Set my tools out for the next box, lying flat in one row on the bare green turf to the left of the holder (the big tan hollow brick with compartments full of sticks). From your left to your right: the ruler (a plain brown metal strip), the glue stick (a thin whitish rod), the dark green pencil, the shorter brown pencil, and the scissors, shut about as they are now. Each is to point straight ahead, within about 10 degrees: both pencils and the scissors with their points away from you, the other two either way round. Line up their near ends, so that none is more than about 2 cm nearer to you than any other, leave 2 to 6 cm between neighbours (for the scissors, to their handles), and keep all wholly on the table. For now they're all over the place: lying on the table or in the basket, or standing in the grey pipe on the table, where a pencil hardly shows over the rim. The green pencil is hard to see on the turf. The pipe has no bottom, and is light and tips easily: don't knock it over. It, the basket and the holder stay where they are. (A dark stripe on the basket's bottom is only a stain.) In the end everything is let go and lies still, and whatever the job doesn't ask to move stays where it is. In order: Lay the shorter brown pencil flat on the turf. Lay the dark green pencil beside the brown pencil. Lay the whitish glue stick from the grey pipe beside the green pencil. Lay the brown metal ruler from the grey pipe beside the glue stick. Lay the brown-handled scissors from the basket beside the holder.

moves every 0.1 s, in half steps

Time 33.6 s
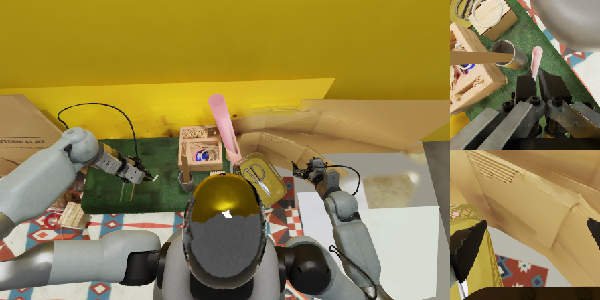C568 R585773352481559578597499524092e614726203 L436740315547588494445524420006e374633245

L465548505514524523494
L463550505516524524494
L462550502516524524494
L462550498516522524494
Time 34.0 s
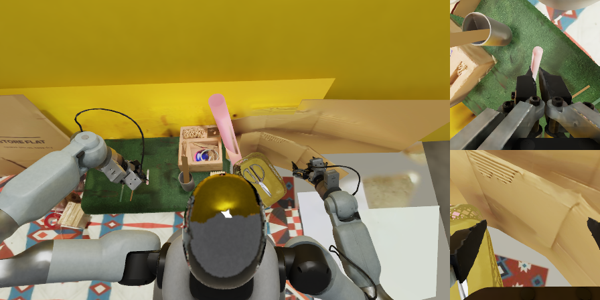C568 R585773352481559578597499524092e614726203 L427751317529596499428521434006e372637246

L460552498518522522494
L460552500518524522494e485526487
L458552500520522520494e487522485
L458550502522522518494
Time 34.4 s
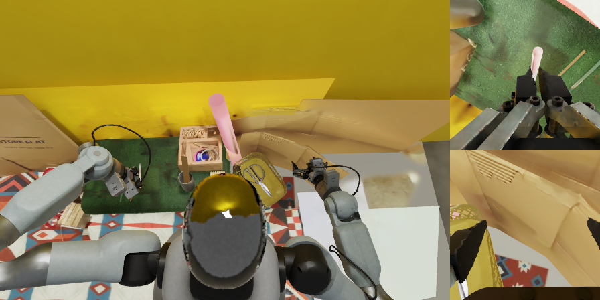C568 R585773352481559578597499524092e614726203 L418760318515598508417517448006e370640244

L476530496511512511494
L476530496511512509494
L457542504521518516494
L470534495511512511494
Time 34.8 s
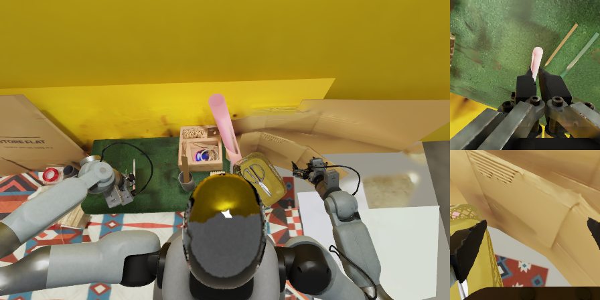C568 R585773352481559578597499524092e614726203 L410768319505598520409513461006e370641241

L472532493511512509494
L455540506521516512494
L467534493513510509494
L465534493513512509494
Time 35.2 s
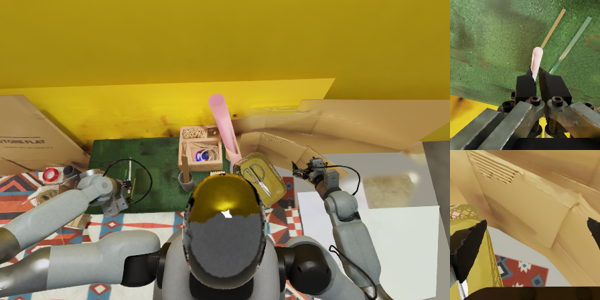C568 R585773352481559578597499524092e614726203 L402775319500595532405510471006e370640240

L453540504521516510494
L459538492513510507494
L454538494515510509494
L445542503521514510494
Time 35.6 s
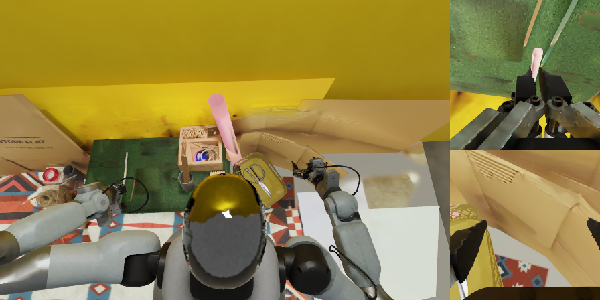C568 R585773352481559578597499524092e614726203 L394781321498589546402507483006e370640241

L451542491513510507494
L448542493515510507494
L446544501523514508494
L447544491515512507494
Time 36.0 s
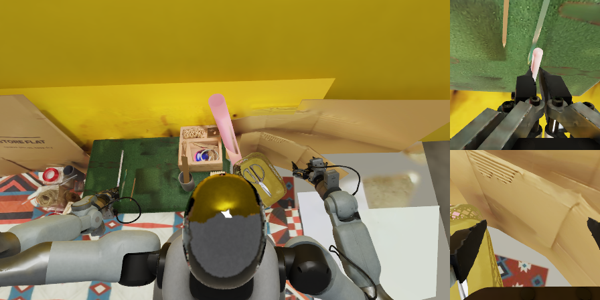C568 R585773352481559578597499524092e614726203 L385789321499582558400504493006e367645245

L444544493516510505494
L444544501522512506494
L442548493518510506494
L458546494510506505494
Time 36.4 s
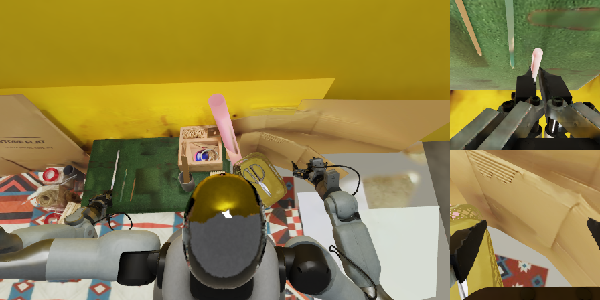C568 R585773352481559578597499524092e614726203 L376797322501573568400501501006e363654248

L476544496504504502494
L488538497502502500494
L488530497502502502494
L490524497
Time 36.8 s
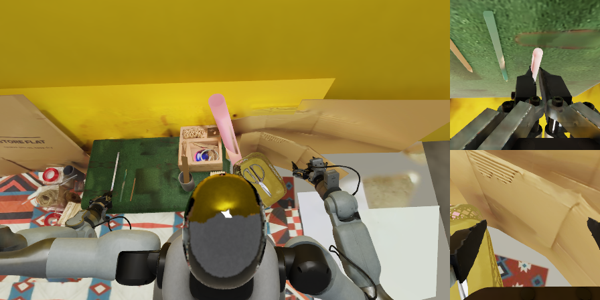C568 R585773352481559578597499524092e614726203 L374803321502572570400501502006e361661249

L492520497502502500494e495524491
L492516499e495520489
L492514501
L494510501
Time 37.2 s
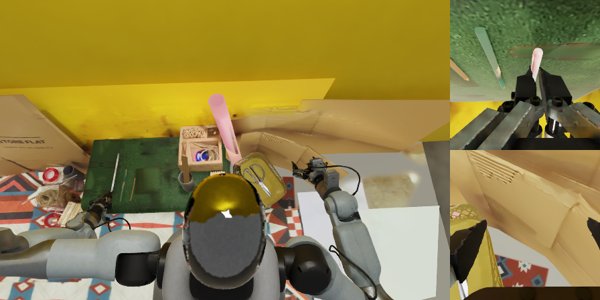C568 R585773352481559578597499524092e614726203 L373806321502571570400501503006e360664248

L498510500
L498512502
L498508500502500502514
L498502500502500502514
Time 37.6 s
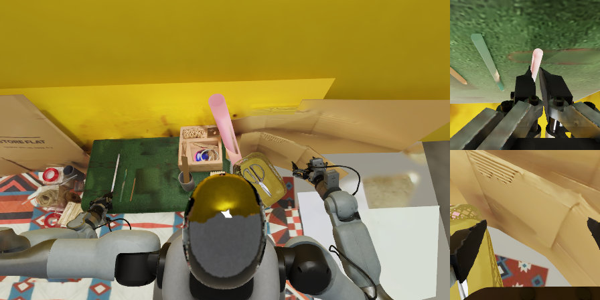C568 R585773352481559578597499524092e614726203 L372808321502570571400500503011e360666249

L500502498500500500512
L502502498498500500505
hold
hold
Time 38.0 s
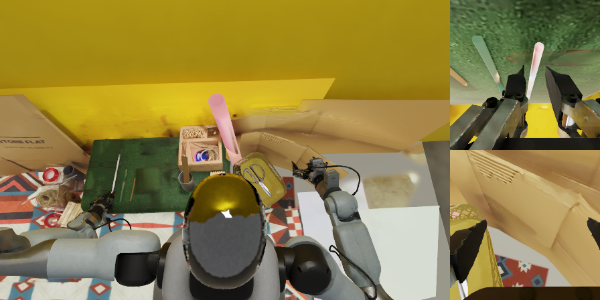C568 R585773352481559578597499524092e614726203 L373808321502571570400500503019e360666249

hold
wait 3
L506456505494502499500
L513410509486504499500
L540386528480508498506
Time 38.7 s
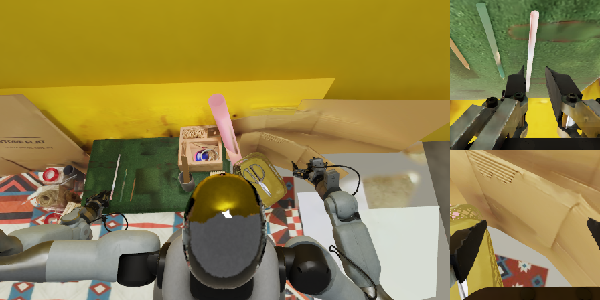C568 R585773352481559578597499524092e614726203 L373798321502577564400500504019e363654245

L569396533474512498506
L583400538472516495509
L579402535472516495506
L575402537472514497508
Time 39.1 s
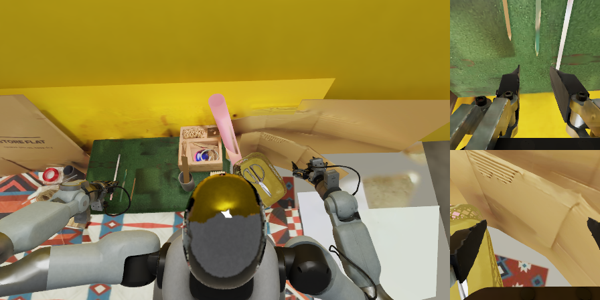C568 R585773352481559578597499524092e614726203 L387779326509589544401504512028e371639240

L575402537472514499506
L581406538476514502508
L581414536478512502506e516468546
L594428529484508501507e528452565
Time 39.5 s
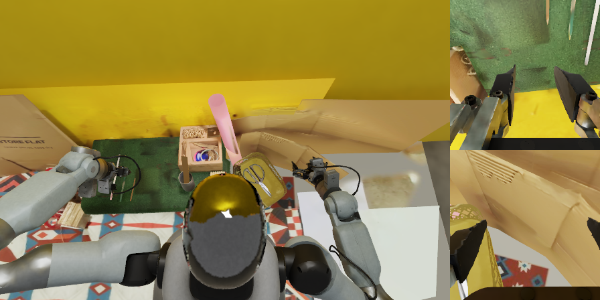C568 R585773352481559578597499524092e614726203 L402763331512596527402508518036e373636242

L592436525487506505500
L589458512492504503505
L577472511e559434558
L570480506498500502500e577422557
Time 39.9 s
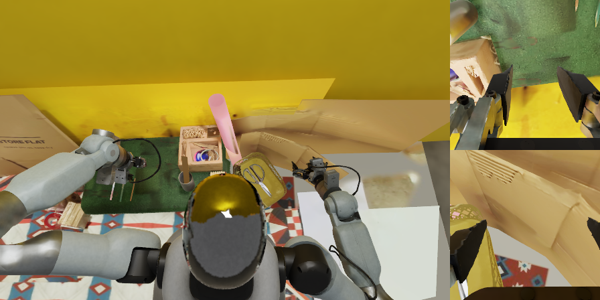C568 R585773352481559578597499524092e614726203 L421752335511597521402507518042e382624255

L544486502
L548492502500500502500
L562492504504496502500e559458536
L574490503504498502500e571452539
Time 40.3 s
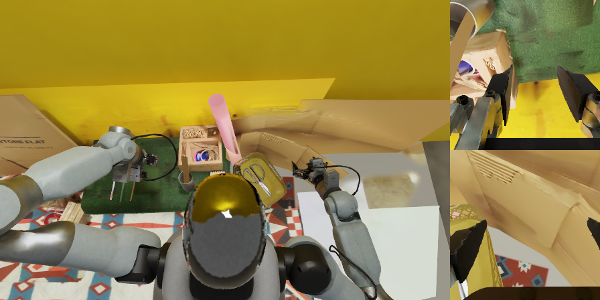C568 R585773352481559578597499524092e614726203 L430750336509597522402506517042e392615261

L546496498
L548500500506498503500
L562500502510494503500
L573502493508496503500
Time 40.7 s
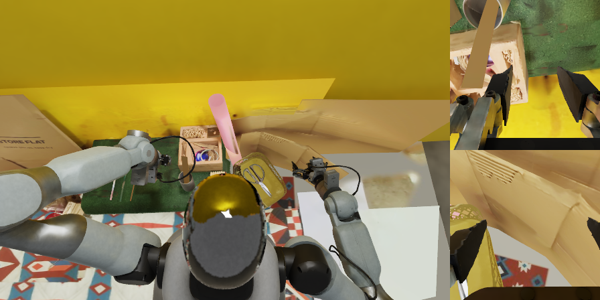C568 R585773352481559578597499524092e614726203 L444749337506596527401503513042e402610268

L551502495
L541504496504498502500
L538502502506496503500
L536504497506498503500
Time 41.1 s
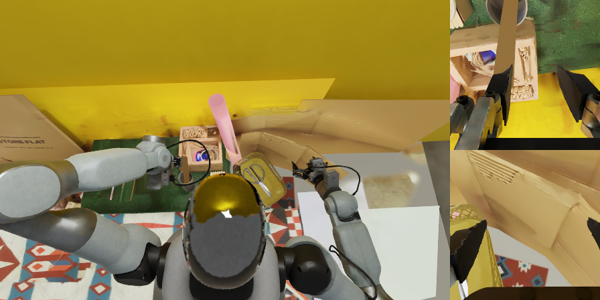C568 R585773352481559578597499524092e614726203 L452749336504595531401501511042e410607273

L530504499506498501500
L524504498
L518502498502498500500
L514500501
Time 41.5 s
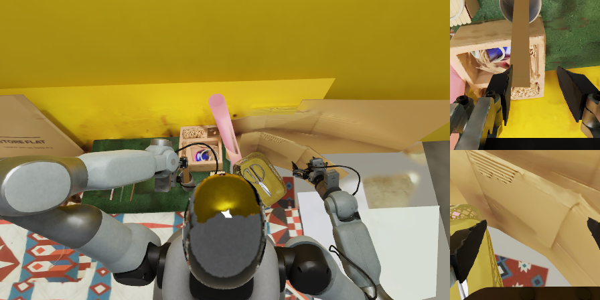C568 R585773352481559578597499524092e614726203 L457750336503594533400500509042e413606275

L514502499502498502500
L514502501
L514500499502500500500
L512500501
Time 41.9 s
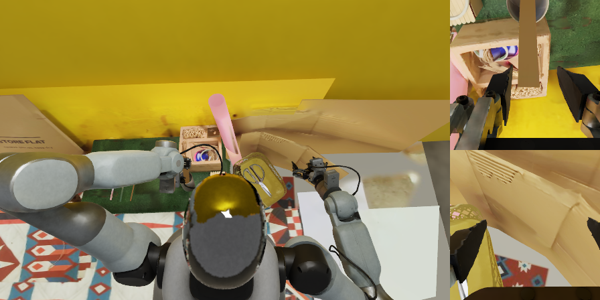C568 R585773352481559578597499524092e614726203 L459750336502594534400500508042e416606277

L506500501
hold
hold
hold
L503518508
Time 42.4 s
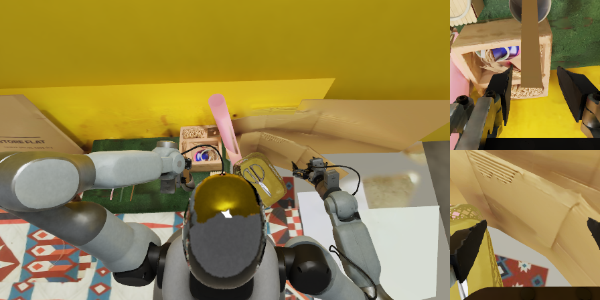C568 R585773352481559578597499524092e614726203 L460750336503594534400500508042e416606277

L505534514
L505540516502500500500
L504536518
L503532514e494526548
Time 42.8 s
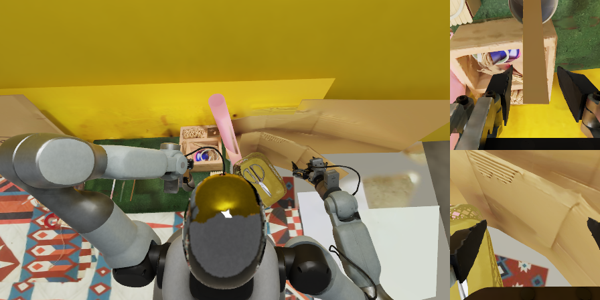C568 R585773352481559578597499524092e614726203 L461758339502594535400499508042e419609288

L501528514e486528541
L503520510
L501512508
L501504506500500500485
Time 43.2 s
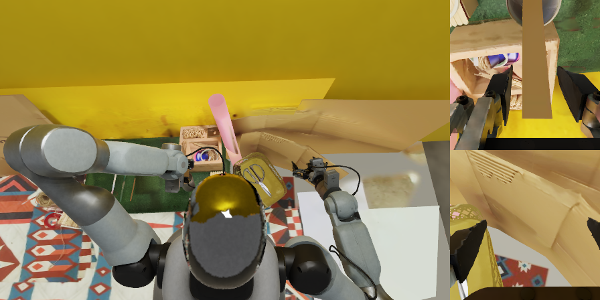C568 R585773352481559578597499524092e614726203 L461761340502594535400499508040e418613293

L502500504500500500485
L502500504500500500489
hold
hold
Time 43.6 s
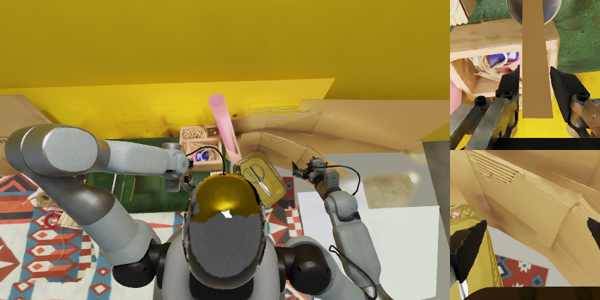C568 R585773352481559578597499524092e614726203 L461761340502594535400499508028e418613293

hold
hold
L500498502500500500471
L500498500500500500472
L500498500500500500476e486506501
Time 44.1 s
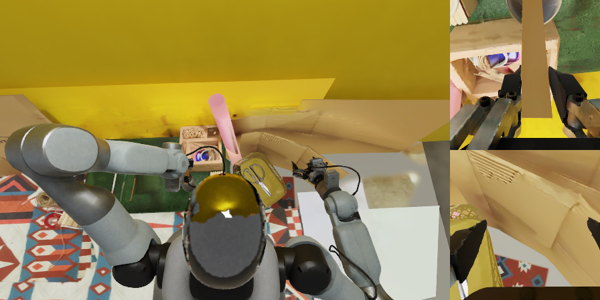C568 R585773352481559578597499524092e614726203 L461761340502594534400499508025e418613293

L500498502502500500476e486506501
L502490500500500498476
L502480500
L501450506
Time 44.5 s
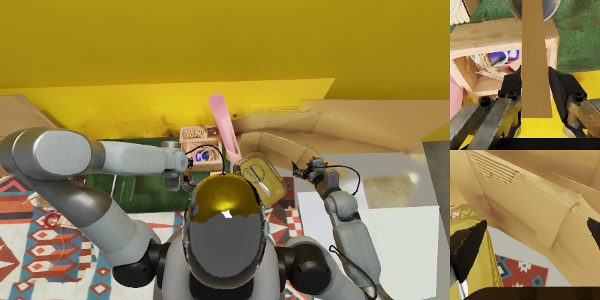C568 R585773352481559578597499524092e614726203 L461759340502594534400499508025e415612290

L501426510
L504410518
L504408520
L502406520
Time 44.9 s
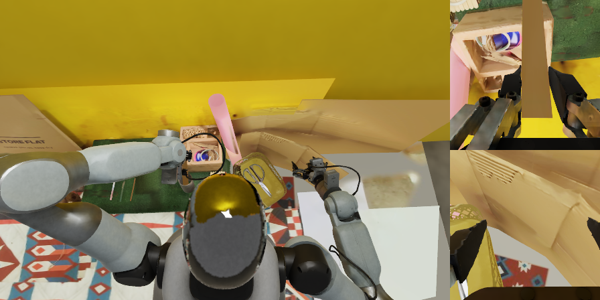C568 R585773352481559578597499524092e614726203 L461745341502594533400499508025e412607277

L502406520
L504406520
L504406522
L502440518
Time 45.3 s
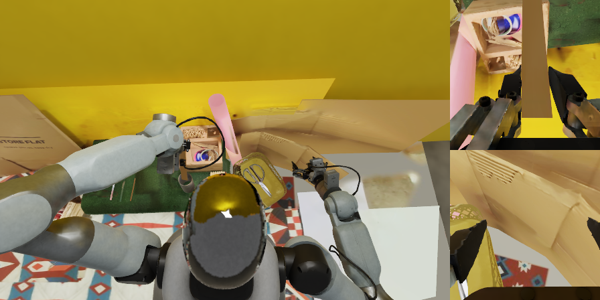C568 R585773352481559578597499524092e614726203 L462726344502594534400499508025e410605263

L501476512
hold
hold
L468498499498490500490
L438500498494480501490
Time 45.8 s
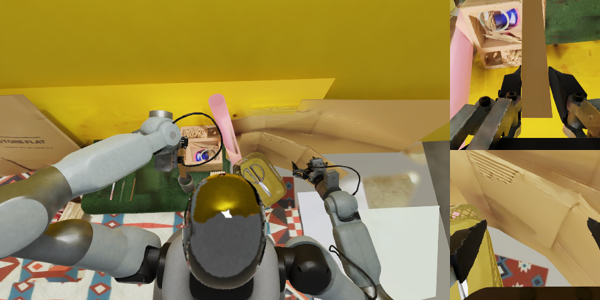C568 R585773352481559578597499524092e614726203 L458724345501594533400499504025e409605261

L426500501492474501490
L427500503490472499490
L426502501490470497490
L442502503494476497490e478510496
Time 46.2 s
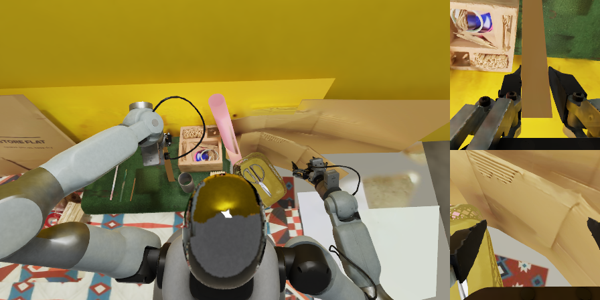C568 R585773352481559578597499524092e614726203 L443725344495597526401499485025e407606259

L444506501492474497490e480510500
L436510498490468497490
L454508500494478499490
L458510498494476497490
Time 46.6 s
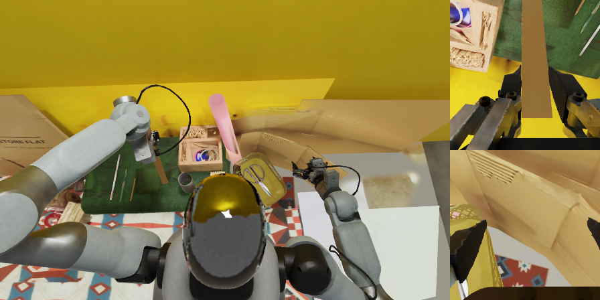C568 R585773352481559578597499524092e614726203 L433727343493598519405500468025e404607260

L446514493490468495490
L432518494488462495490e479514512
L438518496490462495490e475516514
L444520495491462493490
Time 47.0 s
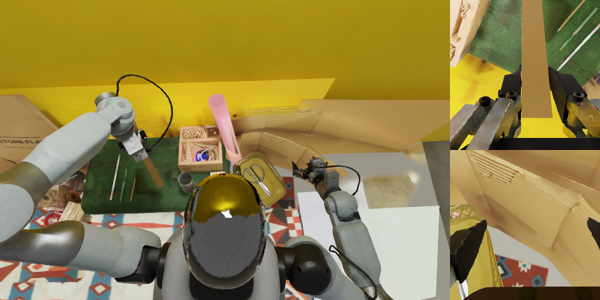C568 R585773352481559578597499524092e614726203 L422730341493599510417500445025e401609261

L444520493491462493490
L444520493491462493490
L448522493493462491490
L450522493493462491490
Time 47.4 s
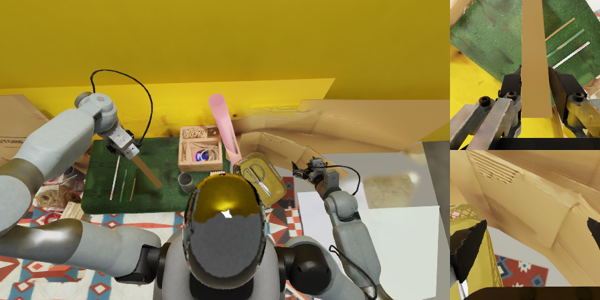C568 R585773352481559578597499524092e614726203 L412735339498600502434500425025e399611263

L451524489493462491490
L453524492493462491490
L455524490493462489490
L455524490495462489490
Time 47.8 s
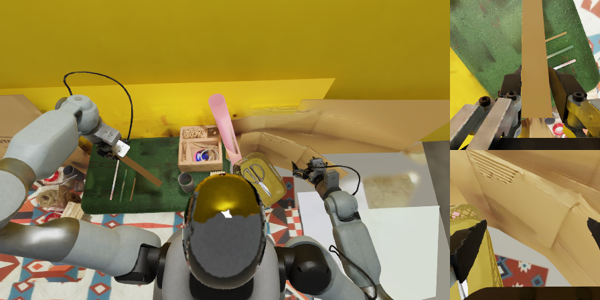C568 R585773352481559578597499524092e614726203 L404739337506600498457500410025e395614264

L455526490495462489490
L457528490497464490490
L457528490497464490490
L459528490497462488490
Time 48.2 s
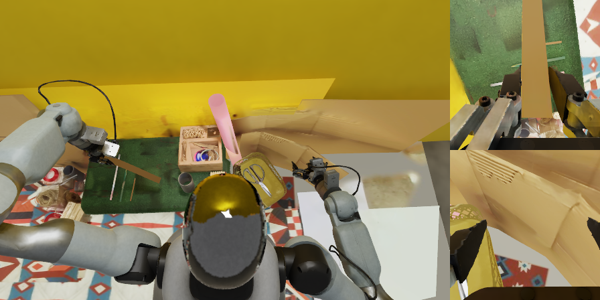C568 R585773352481559578597499524092e614726203 L397744335513599497478500402025e390617264

L459526492499462488490
L461528492499462488490
L463528493501462488490
L461530492501462488490
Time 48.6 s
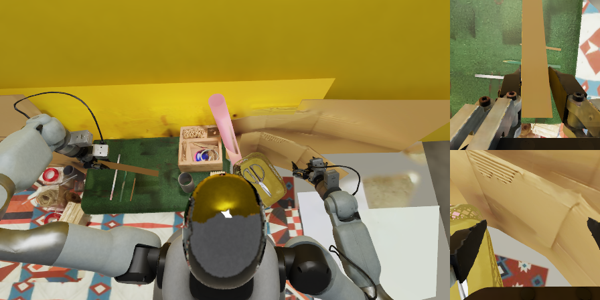C568 R585773352481559578597499524092e614726203 L390750333523597501505500400025e384622262

L463530491503464486490
L463532493503464486490
L465534491503462488490
L465536493505462488490
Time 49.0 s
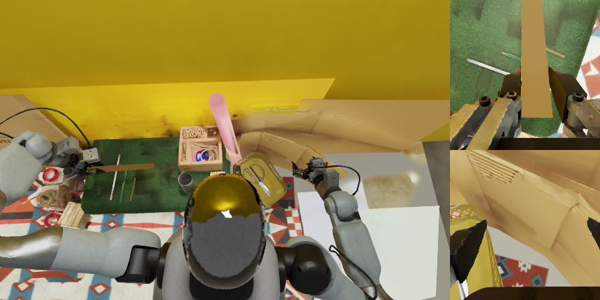C568 R585773352481559578597499524092e614726203 L383758331532594512534500406025e378628257

L467536491505464486490
L469536489505464486490
L469536491507464489490
L471540489509464489490
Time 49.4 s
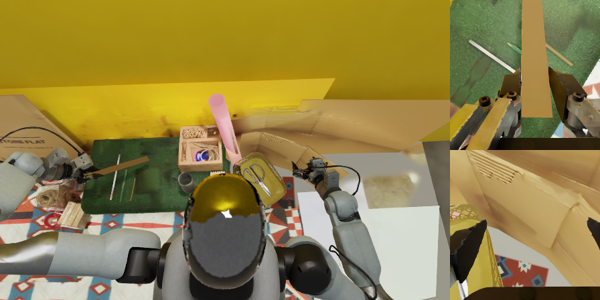C568 R585773352481559578597499524092e614726203 L377764330535591523554500416025e375632253

L473542489509464487490
L477542488509464487490
L477542490511466489490
L479544488511466489490
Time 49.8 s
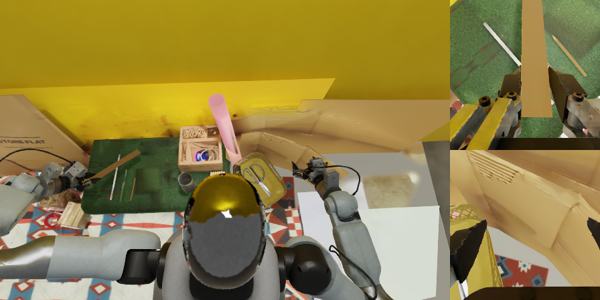C568 R585773352481559578597499524092e614726203 L371773328534584541576501435025e371638250

L483548486511466489490
L483546486513466489490
L483546486513466491490
L483548486513464491490
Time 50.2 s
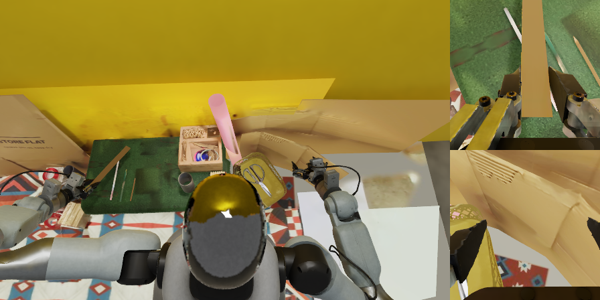C568 R585773352481559578597499524092e614726203 L367781327528578556588501453025e368643248

L485546489515464491490
L485548487515466493490
L485546489514466495490
L485548489514466495490
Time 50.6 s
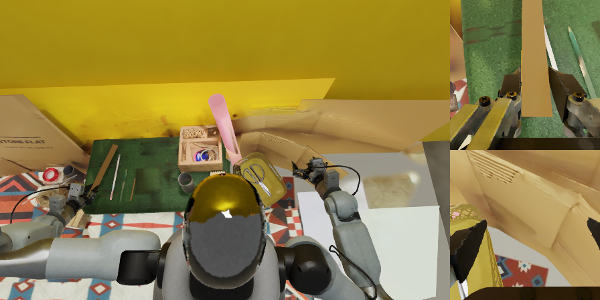C568 R585773352481559578597499524092e614726203 L362791325513569571598501481025e364653249

L485550489514466495490
L493550489508478497490e483560492
L499544492504490498490e487550491
L494532501
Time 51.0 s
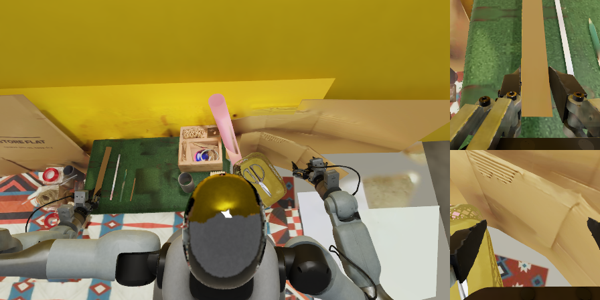C568 R585773352481559578597499524092e614726203 L361800324504564576600500494025e361663248

L494528501502498500490
L494522501
L494518499502496500490
L494514499
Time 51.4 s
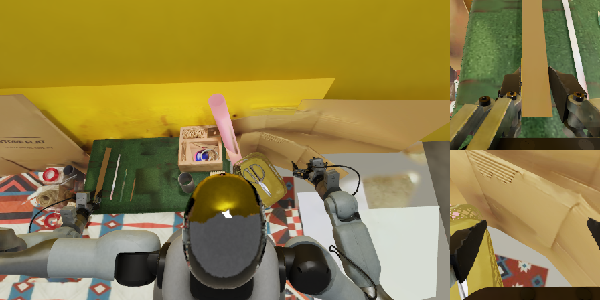C568 R585773352481559578597499524092e614726203 L360805324503563577600500496025e359668249

L498514498
L496510498
L498512498
L498514498
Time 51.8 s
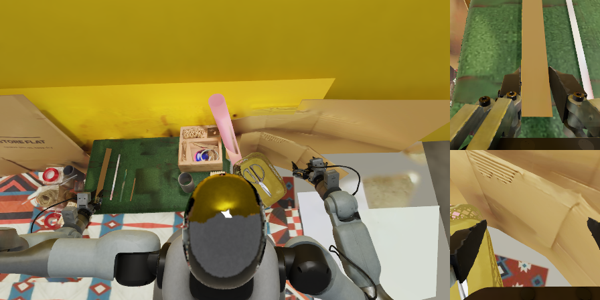C568 R585773352481559578597499524092e614726203 L360807324503563578600500497025e359671250

L498508498500500500514
L498502498500500502512e499502488
L498500498500500502511e499500488
hold
